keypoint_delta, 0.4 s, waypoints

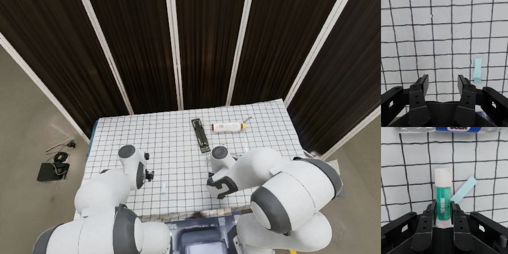R 141 1093 395, 12 99 0, 99 -12 0, 20. L -277 1043 379, 0 100 1, 100 0 0, 46. Camera 1159, -2 82 57, 100 3 0

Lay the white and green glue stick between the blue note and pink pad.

R416509489527497499486501498 L500501501496500499505500498
